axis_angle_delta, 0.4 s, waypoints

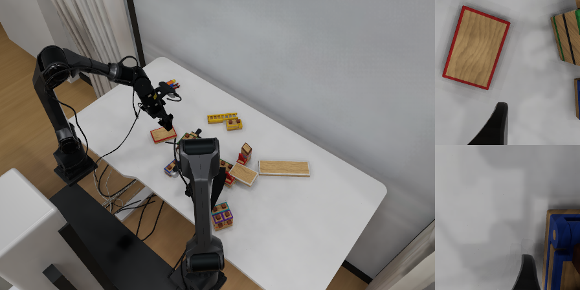R 232 -63 31, -1 0 -100, 99 12 -1, 53. L 294 180 170, 19 -12 -97, -11 -99 10, 85. Camera -242 -561 1182, 46 40 -79, 66 -75 0

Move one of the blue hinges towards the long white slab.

right position: 0.0 0.1 -0.4; rotation: 0.75 -0.56 -0.35 0.2; gripper: 5.4
left position: 0.0 0.0 0.0; gripper: 8.5
